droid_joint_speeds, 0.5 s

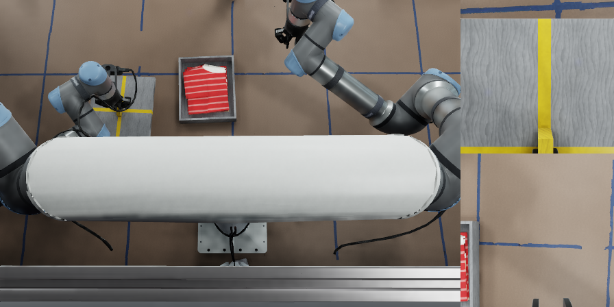R joints 55 -45 101 -115 125 43, 568 -214 302, -1 0 -100, 3 -100 0, 27. L joints -46 -91 -114 -101 -120 -52, 404 433 127, 0 -1 -100, -5 -100 1, 15. Camera -155 -6 1602, 25 1 -97, -1 -100 -1

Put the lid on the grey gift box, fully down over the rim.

[0.00, 0.00, 0.00, 0.00, 0.00, 0.00, 0.70, -0.06, -0.01, -0.10, 0.14, -0.04, 0.06, 1.00]
